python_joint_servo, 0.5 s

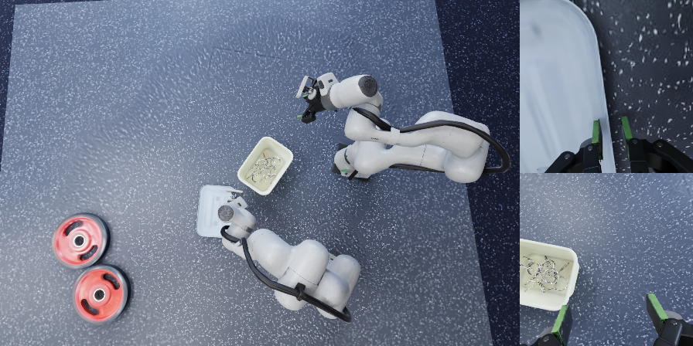R joints -3 -64 -7 -160 -4 126 -6, 347 -361 409, 48 -2 -88, 0 -100 2, 87. L joints -12 26 -4 -127 3 153 61, 524 155 25, -1 -1 -100, -98 -22 1, 26. Camera 394 99 1445, 4 -13 -99, -96 -29 0
right.servo_j([-0.054, -1.110, -0.122, -2.801, -0.065, 2.202, -0.099])
right.gripper.move(0.087)
left.servo_j([-0.207, 0.453, -0.065, -2.221, 0.044, 2.670, 1.067])
left.gripper.move(0.026)

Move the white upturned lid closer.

left.servo_j([-0.212, 0.484, -0.059, -2.214, 0.053, 2.697, 1.057])
